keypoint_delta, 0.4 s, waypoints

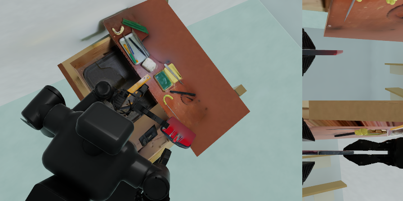R 71 1288 -136, 44 -3 90, 7 -99 -7, 36. L 63 1277 -9, 83 10 -55, 9 -99 -6, 9. Camera 1539, 0 100 8, 100 0 0

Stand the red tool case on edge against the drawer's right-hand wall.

R500500501501496499501505499 L501496496497509496499492496
